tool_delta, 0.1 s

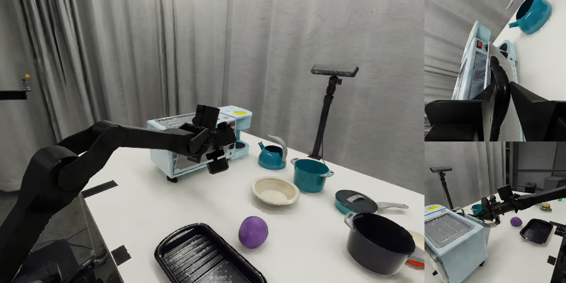R 14 283 680, 25 35 90, 33 84 -42, 18. Camera 448, 0 38 93, 100 -1 0

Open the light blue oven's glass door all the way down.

R506534495499504501493
